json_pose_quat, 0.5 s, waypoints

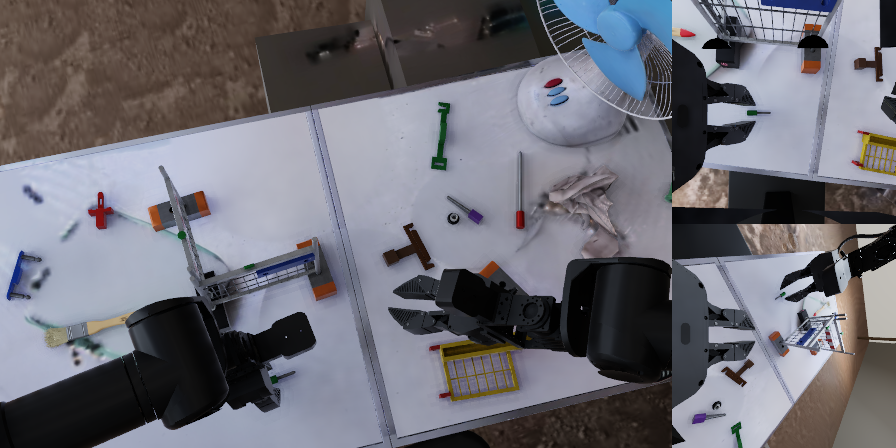R 340 -149 101, 42 52 -74, 81 -59 5, 22. L 310 77 25, 0 -12 -99, -100 -3 0, 31. Camera 150 21 1112, 32 -11 -94, -33 -94 0
{"right": {"position": [0.340, -0.149, 0.101], "rotation": [0.143, -0.829, -0.429, -0.329], "gripper": 0.022}, "left": {"position": [0.310, 0.077, 0.025], "rotation": [0.044, 0.718, -0.694, 0.044], "gripper": 0.031}}

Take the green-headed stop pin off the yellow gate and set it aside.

{"right": {"position": [0.340, -0.149, 0.102], "gripper": 0.023}, "left": {"position": [0.311, 0.076, 0.016], "rotation": [0.039, 0.720, -0.691, 0.045], "gripper": 0.000}}
